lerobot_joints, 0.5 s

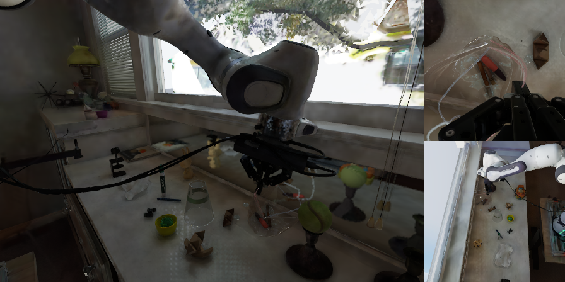R joints -21 22 2 -104 16 124 -51, 616 -160 121, 8 25 -97, -39 90 20, 2. Camera 208 -444 396, 63 72 -28, 75 -66 -2
{"j1.pos": -21.3, "j2.pos": 21.6, "j3.pos": 2.1, "j4.pos": -104.2, "j5.pos": 16.3, "j6.pos": 124.3, "j7.pos": -50.8, "grip.pos": 3}

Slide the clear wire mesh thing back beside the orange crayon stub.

{"j1.pos": -22.3, "j2.pos": 21.3, "j3.pos": 2.1, "j4.pos": -104.6, "j5.pos": 16.3, "j6.pos": 124.1, "j7.pos": -52.1, "grip.pos": 0}
